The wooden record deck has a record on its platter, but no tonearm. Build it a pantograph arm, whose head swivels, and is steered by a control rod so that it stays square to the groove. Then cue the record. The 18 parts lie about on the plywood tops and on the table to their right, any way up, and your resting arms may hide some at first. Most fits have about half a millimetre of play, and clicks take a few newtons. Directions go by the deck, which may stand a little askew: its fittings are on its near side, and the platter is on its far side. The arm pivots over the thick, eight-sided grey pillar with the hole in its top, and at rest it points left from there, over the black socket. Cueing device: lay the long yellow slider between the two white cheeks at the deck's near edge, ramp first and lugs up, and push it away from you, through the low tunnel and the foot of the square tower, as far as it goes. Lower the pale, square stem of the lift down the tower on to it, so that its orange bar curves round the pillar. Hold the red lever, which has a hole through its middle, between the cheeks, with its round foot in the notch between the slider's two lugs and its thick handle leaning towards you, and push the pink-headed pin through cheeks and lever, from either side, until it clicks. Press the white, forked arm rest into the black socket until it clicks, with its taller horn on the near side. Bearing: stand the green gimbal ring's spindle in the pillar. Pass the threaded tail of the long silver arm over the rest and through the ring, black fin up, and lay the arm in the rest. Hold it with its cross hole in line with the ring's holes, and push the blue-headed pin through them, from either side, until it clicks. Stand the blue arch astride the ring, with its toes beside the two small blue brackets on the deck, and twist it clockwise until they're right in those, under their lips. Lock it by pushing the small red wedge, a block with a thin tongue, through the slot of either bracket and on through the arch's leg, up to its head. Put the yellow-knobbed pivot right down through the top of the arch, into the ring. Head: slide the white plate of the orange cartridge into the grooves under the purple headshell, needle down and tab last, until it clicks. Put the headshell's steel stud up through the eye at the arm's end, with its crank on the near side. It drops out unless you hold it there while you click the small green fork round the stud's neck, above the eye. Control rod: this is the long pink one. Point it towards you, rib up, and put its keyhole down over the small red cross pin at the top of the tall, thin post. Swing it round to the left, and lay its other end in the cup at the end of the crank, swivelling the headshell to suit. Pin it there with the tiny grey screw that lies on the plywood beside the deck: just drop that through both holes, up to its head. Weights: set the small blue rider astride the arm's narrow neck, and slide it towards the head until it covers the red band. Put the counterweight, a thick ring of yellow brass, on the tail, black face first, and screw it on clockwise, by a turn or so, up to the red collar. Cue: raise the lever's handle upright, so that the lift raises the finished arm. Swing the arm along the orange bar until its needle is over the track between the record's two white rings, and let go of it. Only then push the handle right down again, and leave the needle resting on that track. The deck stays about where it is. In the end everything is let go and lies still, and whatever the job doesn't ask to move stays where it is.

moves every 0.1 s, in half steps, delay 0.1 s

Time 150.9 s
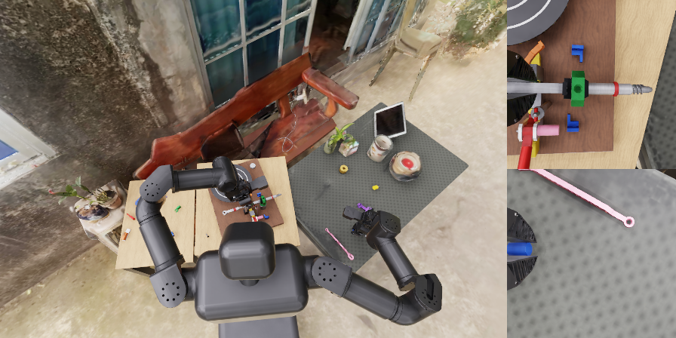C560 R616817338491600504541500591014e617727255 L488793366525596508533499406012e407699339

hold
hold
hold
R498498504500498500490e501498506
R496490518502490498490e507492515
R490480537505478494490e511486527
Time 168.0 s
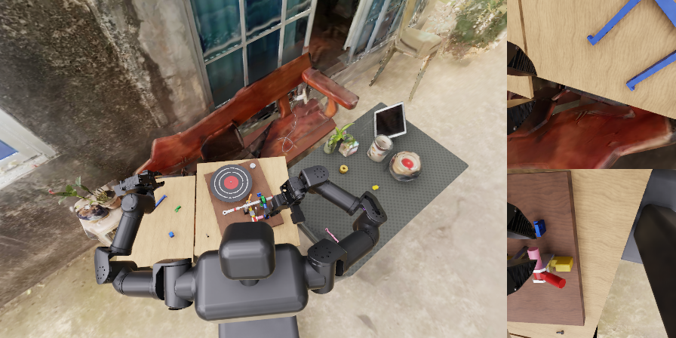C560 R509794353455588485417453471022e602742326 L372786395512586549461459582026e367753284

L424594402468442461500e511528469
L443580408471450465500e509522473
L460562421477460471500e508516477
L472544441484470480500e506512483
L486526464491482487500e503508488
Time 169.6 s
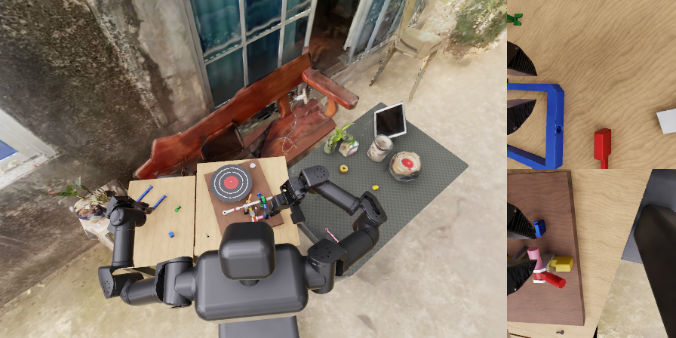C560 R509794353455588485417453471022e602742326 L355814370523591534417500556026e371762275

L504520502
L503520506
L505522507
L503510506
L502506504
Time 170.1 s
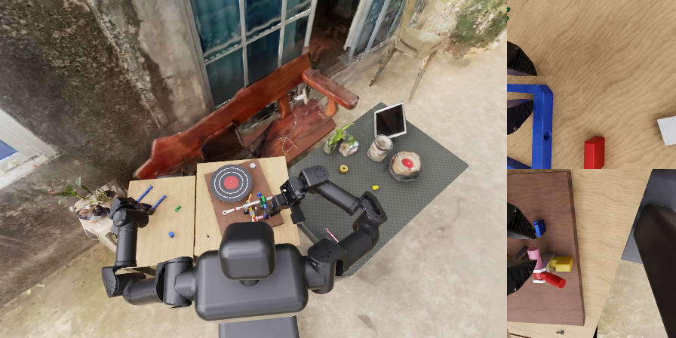C560 R509794353455588485417453471022e602742326 L356818370523592533417501556026e372764275

L501506506
L502506504500502500474
L502502502500502500474
L500502500500500500482e508508503
L500504500500500500491e508508503
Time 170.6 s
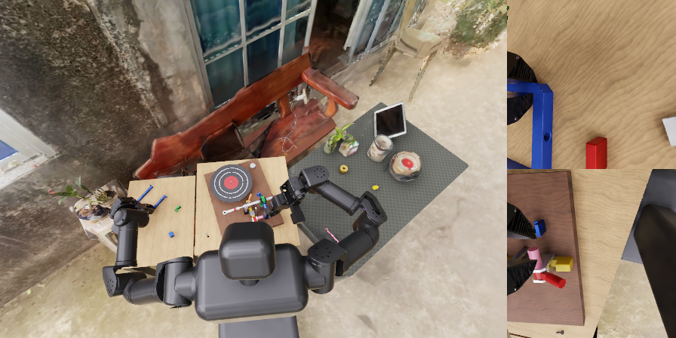C560 R509794353455588485417453471022e602742326 L356819371523591533417500556010e373765276

L500502502500500500491
L500502500500500500491
L500492500
L500478500
L500476502
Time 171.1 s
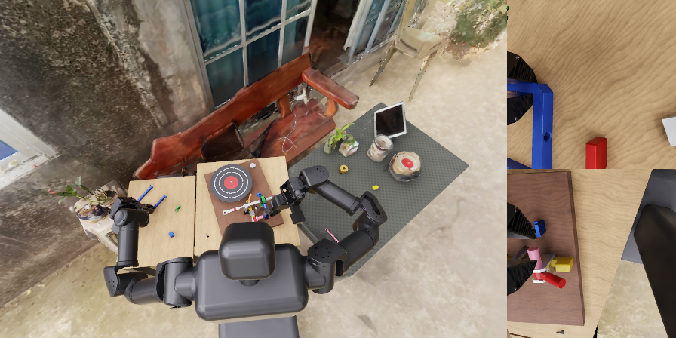C560 R509794353455588485417453471022e602742326 L357818371523592533417501556010e373765276

L500472504
L500468502
L500470504
L498484504
L500494504
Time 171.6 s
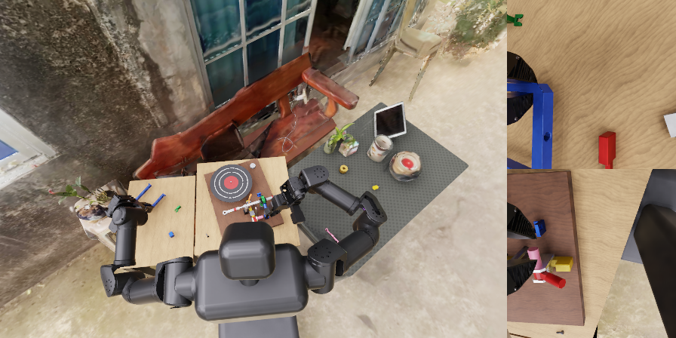C560 R509794353455588485417453471022e602742326 L357813371523592533417501556010e372763276

L500496502
L500496502
L500496502
L500496502
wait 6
R509476507e506484503
R530422517500500498500e516446506
R547376527e524418502
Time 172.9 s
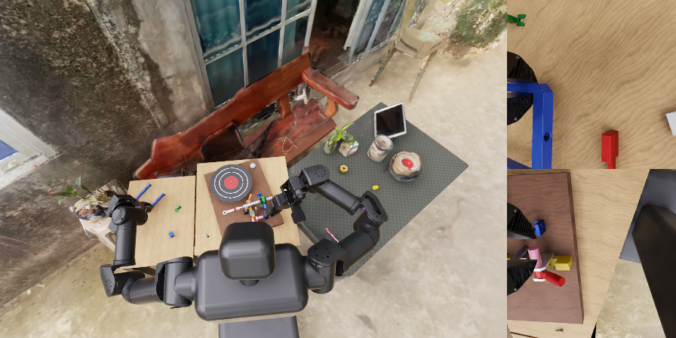C560 R510790353456588483417453471022e602740326 L357812371523592533417500556010e371763276

R542390526506502499500e521430496
R519450514e511468495
R504492502
hold
hold
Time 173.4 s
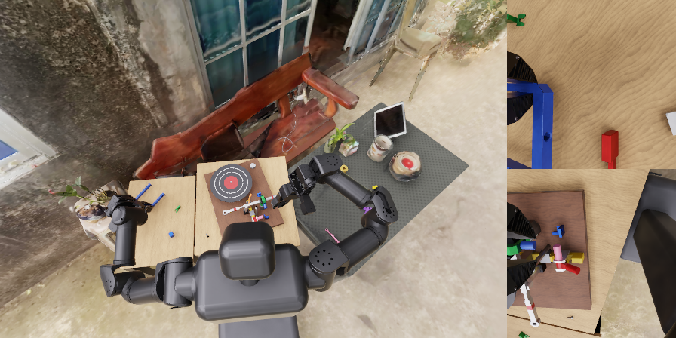C560 R516774356456589486416454471022e606728326 L357812371523592533417500556010e371763276

hold
R505508513498506498500e500498498
R525530549495526493500e504496496
R558560598491552487500e509492491
R606592640492574479500e512490485
R666618664495588469500e514488483
R734630665498600464500e516486482
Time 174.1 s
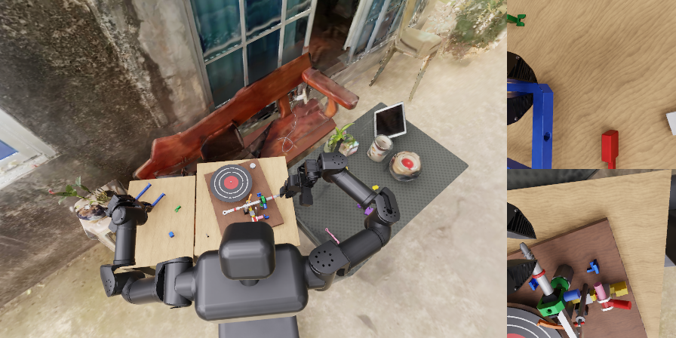C560 R532788378464593498407464509022e607727324 L357812371523592533417500556010e371763276

R803626646504604456500e519486476
R701572575503562472500e512492485
R722556547507558469500e510494485
R805552543515572455500e512492479
R738534514508554465500e512494483
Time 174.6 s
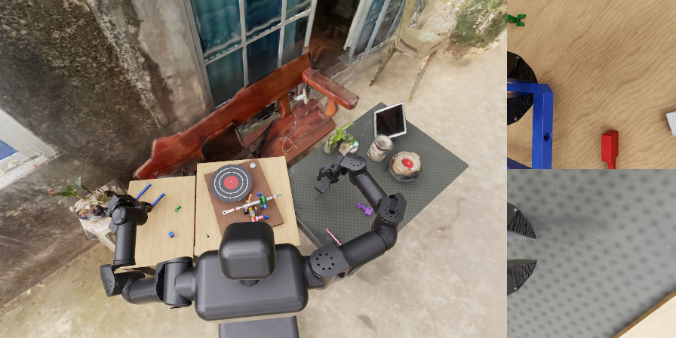C560 R594812405501598518428489569022e611725319 L357812371523592533417500556010e371763276

R718510490509544467500e510494485
R747494481514546459500e508496485
R762486454510548459500e510496481
R652484467506528477500e505498490
R557490490503510490500e500500498
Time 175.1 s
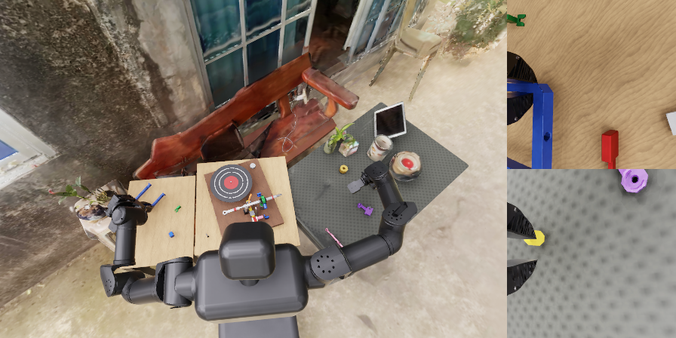C560 R657813400542589517462500592022e613724315 L357812371523592533417500556010e371763276

R512496499
hold
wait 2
L501498506502502504491e500500502
L508486523505512515491e497496508
L518470544509524527491e494488517
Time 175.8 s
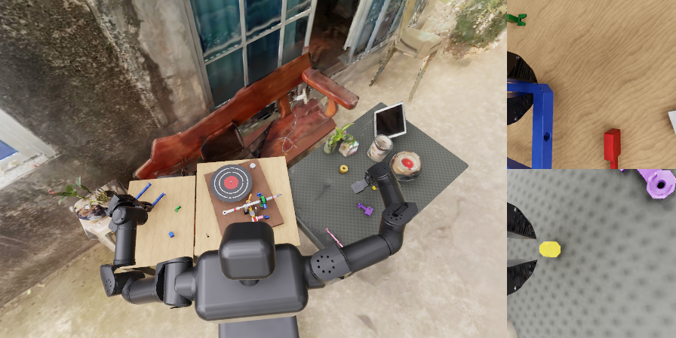C560 R658813400543589517462500593022e613723314 L357811372521592534418498558010e371762277

L533452566514536540491e492482523
L550438580517546550491e489476529
L570424586520556556491e487472531
L592414584526562561491e485468529
L615410576528568563491e485464527
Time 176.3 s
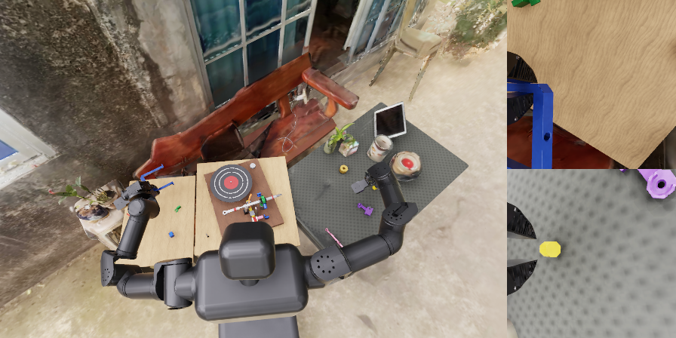C560 R658813400543588517462500593022e613723314 L367796390497590544454459579010e369757283

L639414560528572561491e483460524
L653422540530572559491e484458518
L660432512529570555491e485460513
L662448488525568549491e485462509
L652460469522564540491e486464503
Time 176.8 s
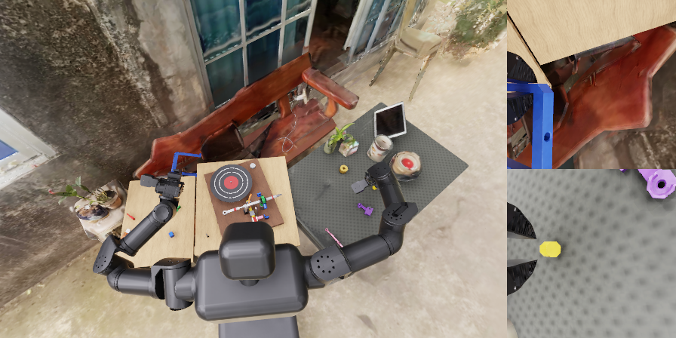C560 R658813400543588517462500593022e613723314 L403775401490569572533434568010e365747287

L637474454519558534491e488466499
L618482448515550528491e490472497
L598490450512540521491e492478497
L571496459509528515491e494484499
L541500472505518509491e496490500
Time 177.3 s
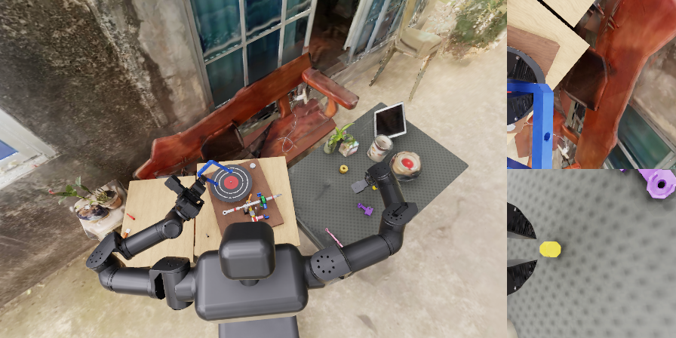C560 R658813400543588517462500593022e613723314 L434768389508556582574441533010e362740287

L517500488502508504491e498496498
L504502496
hold
hold
hold
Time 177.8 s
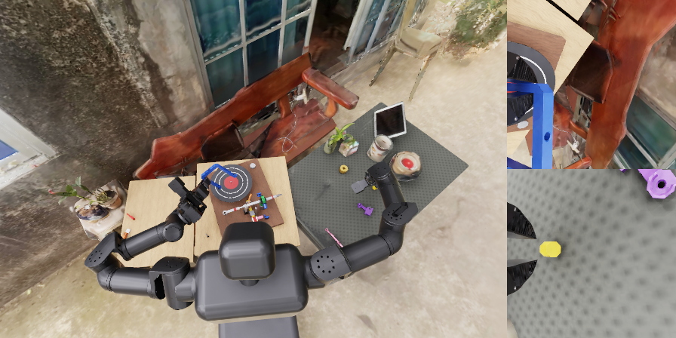C560 R658813400543588517462500593022e613723314 L436768388510555583576442530010e362739288

L510500503502504500491e502502504
L527496511508510503491e505504513
L550488519516518506491e508508523
L576486522521530508491e512510535
L598488520525538513491e516506544
L615492514528544517491e521502554
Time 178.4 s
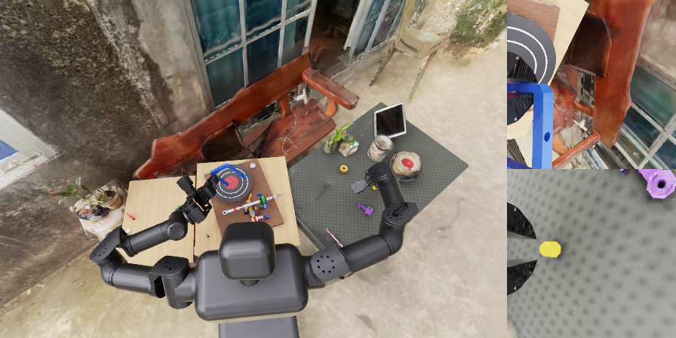C560 R658813400543588517462500593022e613723314 L449766391522545586582444508010e364740292

L628500503530552523491e524496561
L630514489529556529491e526488563
L623528476529556533491e526480565
L610546465527554535491e528472563
L588560461522552538491e526466557
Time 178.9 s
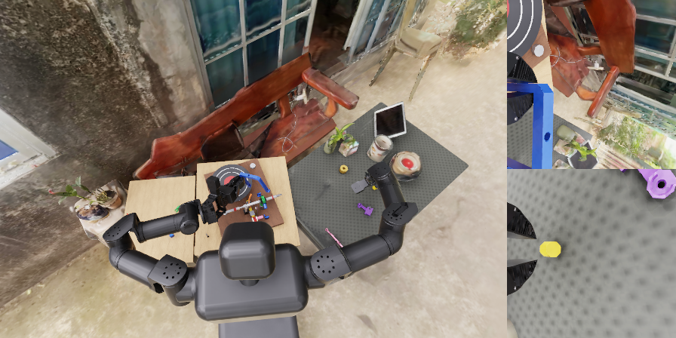C560 R658813400543588517462500593022e613723314 L481768388554531578583469454010e369738307

L562568462518546538491e523464547
L537562472515536534491e518466538
L520554480509526527491e515472528
L507532489506516517491e509482515
L500514496503506508491e503492506
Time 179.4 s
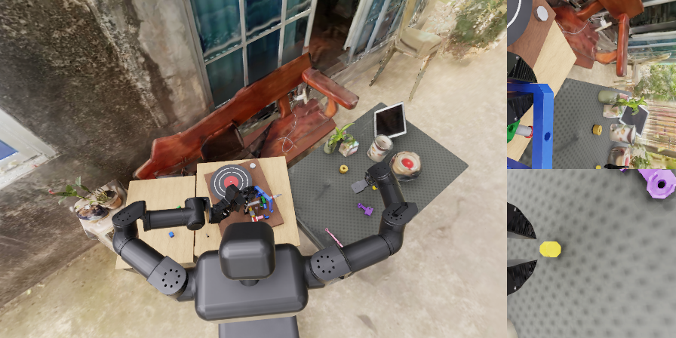C560 R658813400543588517462500593022e613723314 L494783380569540561566499425010e374731317

L498504502
hold
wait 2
L498512502
L498522500
L496528498
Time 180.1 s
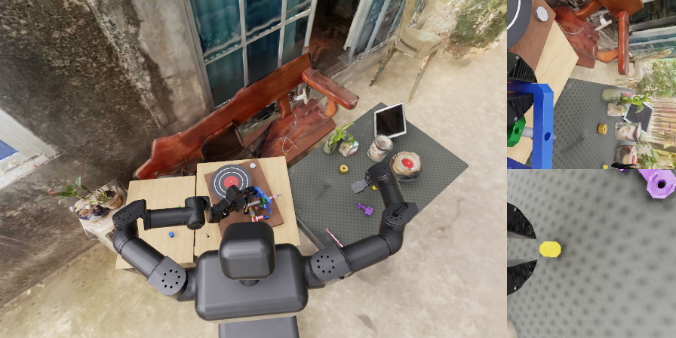C560 R658813400543588517462500593022e613723314 L494784381568540561566501425010e375730318

L498520496
L498518498
L498518498
L498524498
L498520498
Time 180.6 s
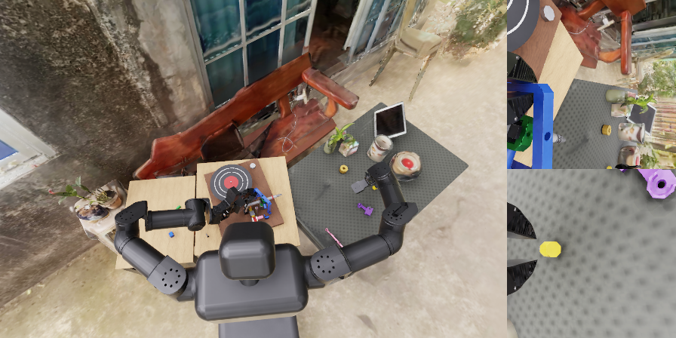C560 R658813400543588517462500593022e613723314 L493789381568540561566501425010e375732318

L498516498
L502510500498510500491
L504506502498520500491
L499500510500522500491
L497500510500520500491
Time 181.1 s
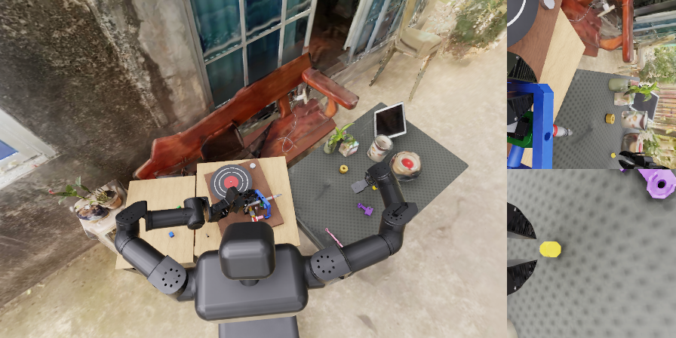C560 R658813400543588517462500593022e613723314 L494791380576541551556499417010e375732318

L497502506500514502491
L502502502500508502491
L506500501500508500491
L508500501500510500491
L506502505500508500491
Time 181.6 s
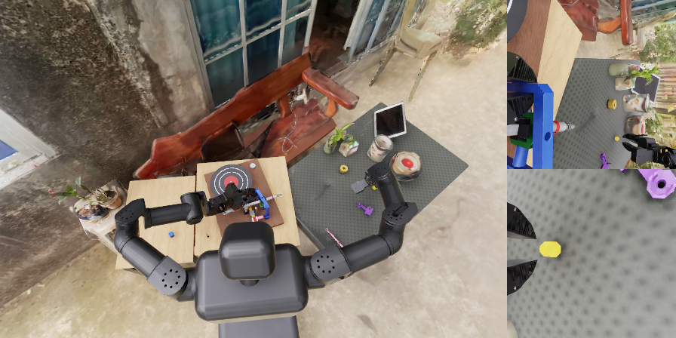C560 R658813400543588517462500593022e613723314 L495791381580541544549499413010e376731319

L506500505500508500491
L506502503500508500491
L506502503500510500491
L506502505500512500491
L506502505500512500491
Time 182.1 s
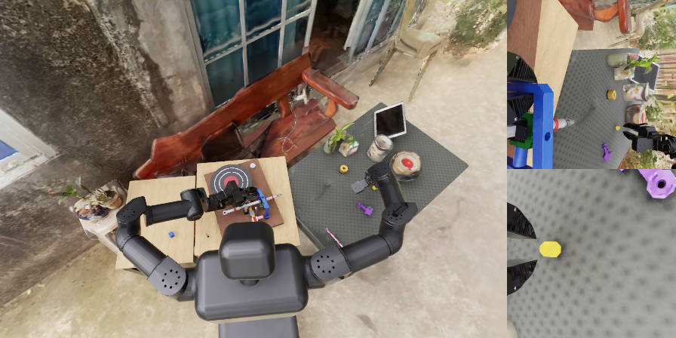C560 R658813400543588517462500593022e613723314 L496791382583541537541499409010e377730320

L504502502500508500491
L504502502500508500491
L506502505500512500491
L506502505500512502491
L504502504500508502491
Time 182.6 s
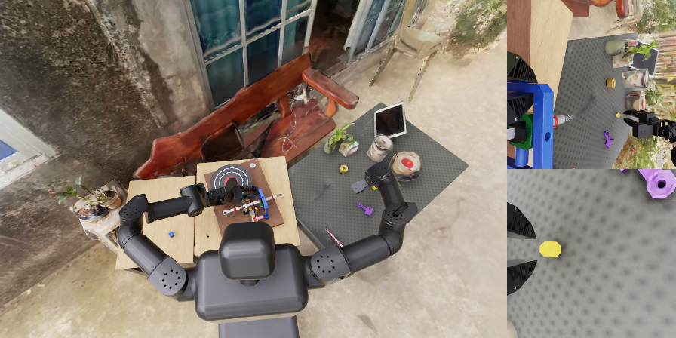C560 R658813400543588517462500593022e613723314 L498791382587541528531499405010e379730322

hold
hold
hold
hold
L500502502502500500515
L500502502502500500515
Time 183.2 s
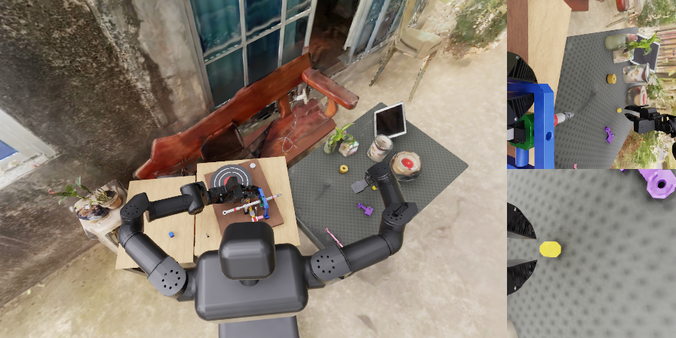C560 R658813400543588517462500593022e613723314 L498791383587541526529500404011e379730323

L498500500500500500513
L500500498498500500506
hold
hold
hold
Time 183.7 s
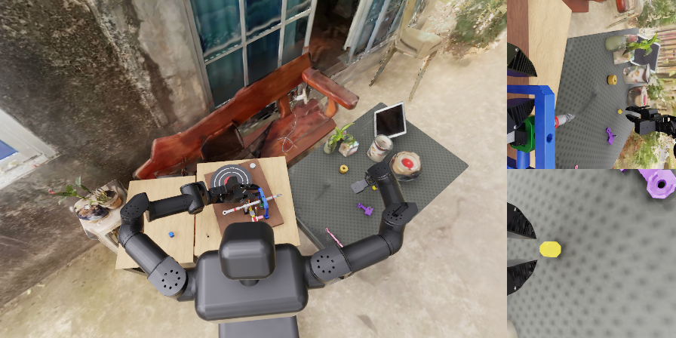C560 R658812400543588517462500593022e613723314 L498791383587541527529500404024e379729323

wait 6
L479490494e484492484
L442472482e458476458
L431468483e453470449
L463482490e475482471
L492496495
hold
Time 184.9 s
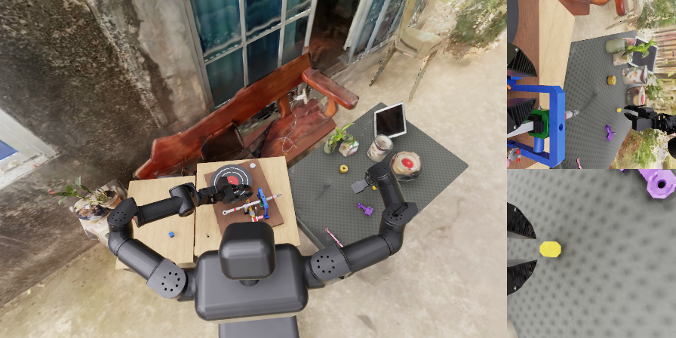C560 R658813400543588517462500593022e613723314 L488786380587541527530499404024e372725315

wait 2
L479496510496492498500e489500487
L432486531484470496500e468496455
L379476542473448493500e448492416
L356470530467442493500e443490394
L371472507469450493500e454490395
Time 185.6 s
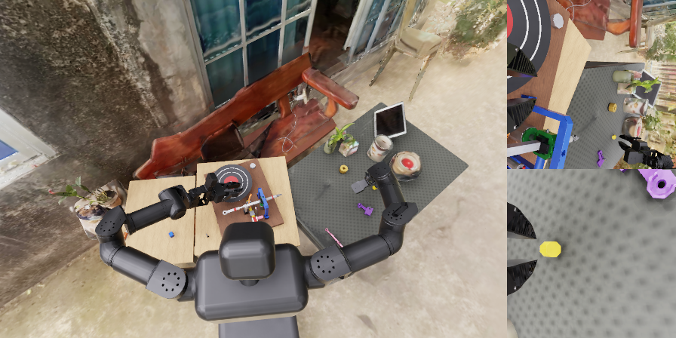C560 R658812400543588517462500593022e613723314 L471784385580544541552484416024e366725306

L418476496481468494500e473494427
L468488495492488497500e489498469
L494496499
hold
hold
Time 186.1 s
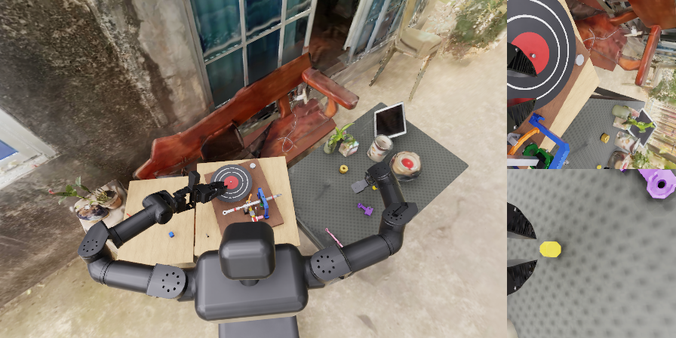C560 R658812400543588517462500593022e613723314 L457781385572547551566473430024e360724292

hold
L489506507498494502500e500502498
L457520528494482503500e500502498
L412538555487466507500e498502496
L362558572479450512500e498504496
L324568570470440515500e499504494
L291574557464432514500e499504492
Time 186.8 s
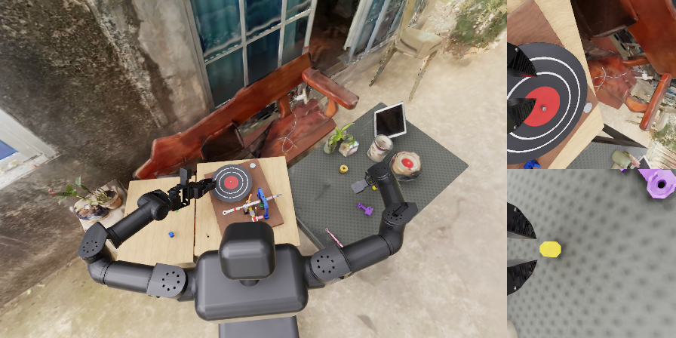C560 R658812400543588517462500593022e613723314 L436790396553558561584470455024e360724291

L270576531460426514500e497504492
L259576497456422514500e497504490
L265568462453424511500e497506490
L282554429449428505500e497506490
L307538406450432501500e497504490
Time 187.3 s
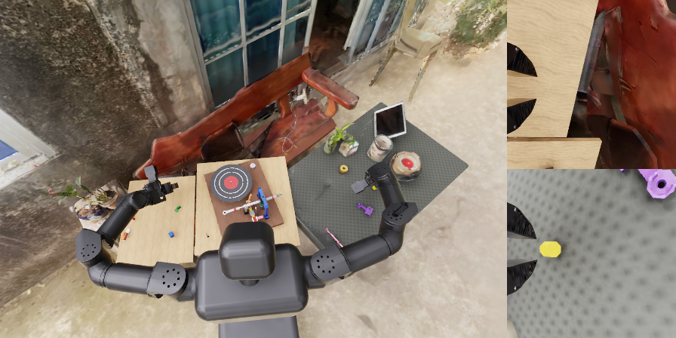C560 R658812400543588517462500593022e613723314 L379808396505586550593478529024e360725289

L336522393454440497500e497502488
L369508390459448492500e497502488
L394494395463456490500e497502490
L417484405469462489500e499502490
L436480419477470490500e497500490
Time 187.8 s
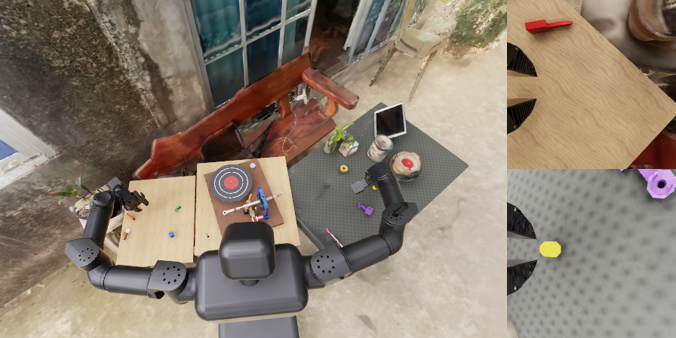C560 R658812400543588517462500593022e613723314 L343811367496599509565495576024e359726287

L450482435483478492500e499500492
L465484452489484493500e499500494
L479490472494490495500e500502498
L489496487e500500500
hold
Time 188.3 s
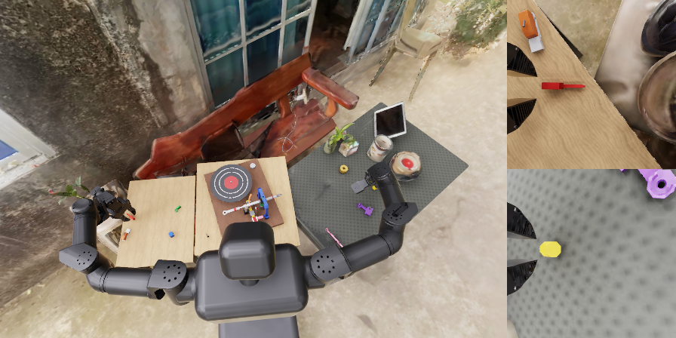C560 R658812400543588517462500593022e613723314 L335808356501600500555499583024e359726286

hold
hold
hold
L494510503500500500506
L489520509498500500506
L489522507498500502505
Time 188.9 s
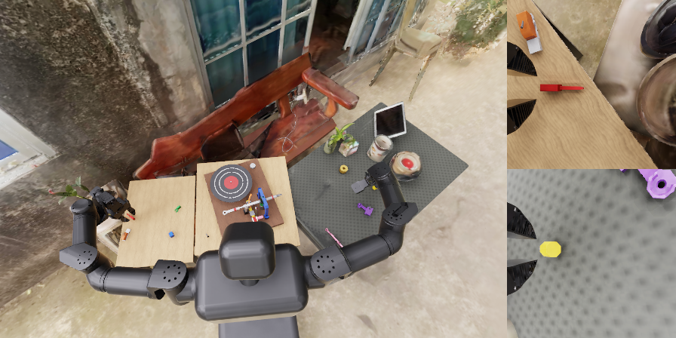C560 R658812400543588517462500593022e613723314 L334809357501600500555499584027e359726286

L491524505
L490526501
L494524499
L498522498
L500522498
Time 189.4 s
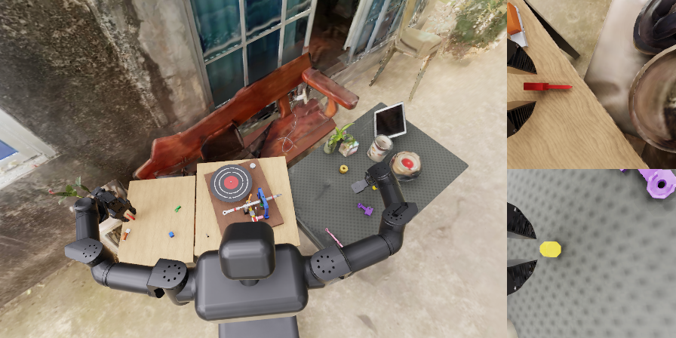C560 R658812400543588517462500593022e613723314 L332814358500600500555500584030e361729291

L500524498
L498520498
L498516496
L500508496500498500470
L500506496500498500470
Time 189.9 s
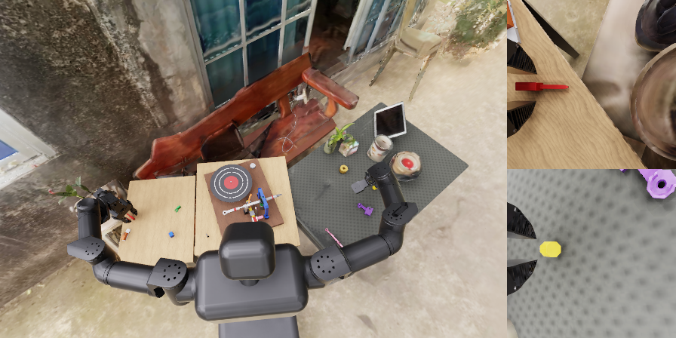C560 R658812400543588517462500593022e613723314 L333818358500600500555500584026e361730292

L500504496498500500479
L498504498498500500492
L498502498498500500492
L498502498500500500492
L500492498
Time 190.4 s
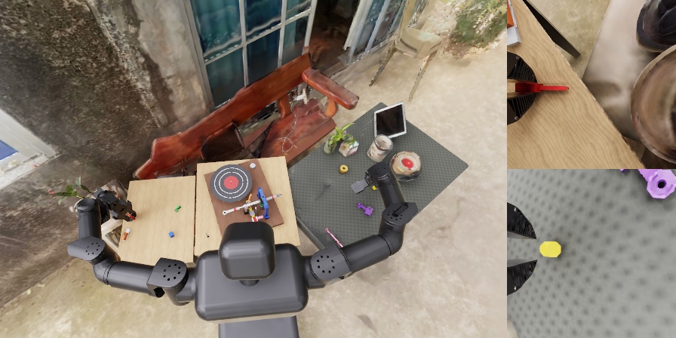C560 R658812400543588517462500593022e613723314 L333818358501600500554499584010e361730292

L500480498
L500478500
L500474504
L500470502
L500472502
